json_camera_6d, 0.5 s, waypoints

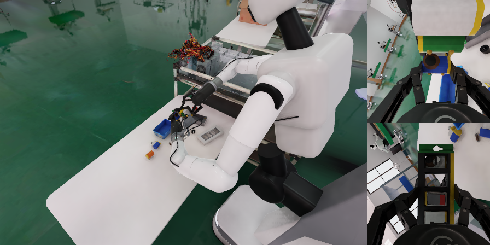R 2 -66 1117, -75 66 -7, 58 70 42, 64. L -51 -35 1141, -8 -48 87, 59 68 43, 48. Camera 997, 0 -70 -71
{"right": {"position": [0.002, -0.066, 1.117], "rotation": [-0.325, -0.273, 0.905, 0.580, 0.699, 0.419], "gripper": 0.064}, "left": {"position": [-0.051, -0.035, 1.141], "rotation": [0.801, -0.553, -0.228, 0.593, 0.680, 0.432], "gripper": 0.048}}

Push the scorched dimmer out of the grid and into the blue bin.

{"right": {"position": [0.005, -0.070, 1.118], "rotation": [-0.324, -0.275, 0.905, 0.579, 0.699, 0.419], "gripper": 0.048}, "left": {"position": [-0.082, 0.004, 1.119], "rotation": [0.828, -0.531, -0.183, 0.554, 0.719, 0.419], "gripper": 0.032}}
